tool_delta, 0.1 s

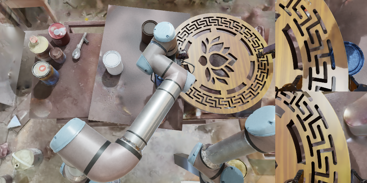R 684 889 411, -34 94 -2, 94 34 6, 88. L 220 914 381, 32 95 1, -94 32 -7, 88. Camera 1171, 4 97 24, 100 -4 0

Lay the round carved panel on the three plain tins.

R507475512501500500500 L495516491502500501499
